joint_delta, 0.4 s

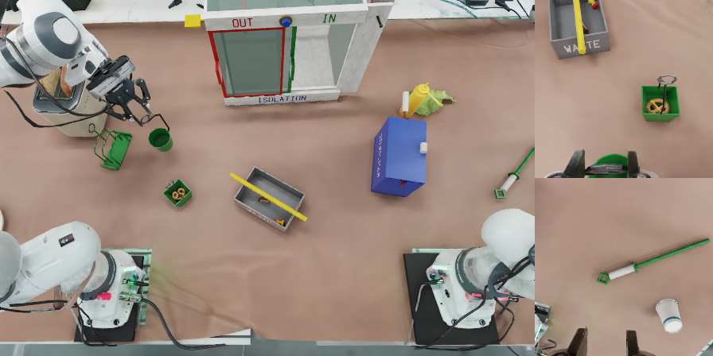R joints -49 -8 38 -109 -12 85 -32, 425 -664 382, -37 -22 -90, 39 -92 6, 30. L joints 31 -1 -33 -127 -27 103 142, 415 395 241, -36 -42 -83, -74 67 -1, 32. Camera -50 34 1037, 33 1 -94, -1 -100 -1

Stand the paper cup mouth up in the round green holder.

R456569435560548441311540 L495413489452385518384468
